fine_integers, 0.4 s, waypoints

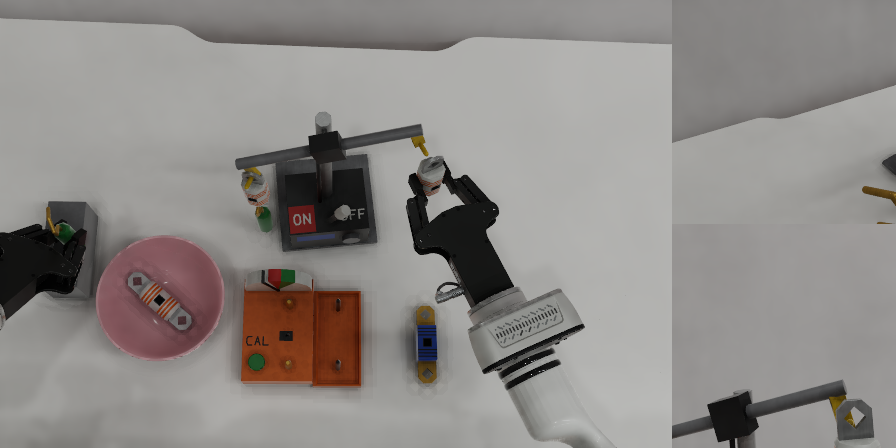R 419 -98 226, 90 44 -3, 44 -90 1, 26. L 358 277 197, 70 -31 -64, -41 -91 -1, 17. Camera 103 -10 1057, 31 1 -95, 3 -100 0
41909,-9773,22644,-19989,-4674,-19479,2582,35849,27672,19720,26409,-5687,12339,1692

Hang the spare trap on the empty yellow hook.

42263,-9542,22608,-19800,-4290,-19910,0,35784,27672,19706,26394,-5702,12317,0
